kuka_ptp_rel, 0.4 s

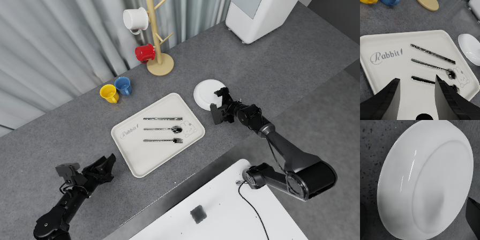R joints -8 76 -45 2 20 -89, 347 -362 45, 64 -12 -76, 75 -13 65, 99. L joints 6 83 -64 -70 57 55, 361 164 169, 51 -71 -49, -50 -70 50, 38. Camera 155 -4 760, 29 -20 -93, -56 -83 0

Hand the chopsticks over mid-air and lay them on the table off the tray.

R: PTP_REL {A1 -0.07, A2 -2.59, A3 2.22, A4 0.10, A5 0.38, A6 -0.14}
R: GRIP(99.8)
L: GRIP(37.7)
